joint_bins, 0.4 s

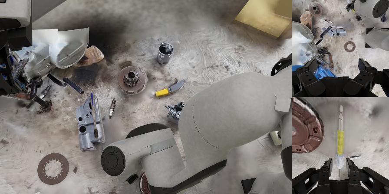R joints 52 18 16 -140 -37 136 -68, 202 43 41, 22 -36 -91, 85 53 0, 30. L joints 0 -43 0 -125 0 82 45, 299 304 521, 0 -1 -100, -100 2 0, 85. Camera 0 104 1019, 37 -6 -93, -17 -99 0

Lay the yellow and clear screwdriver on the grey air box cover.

128 130 128 128 127 129 129 90 128 128 128 128 128 128 128 255
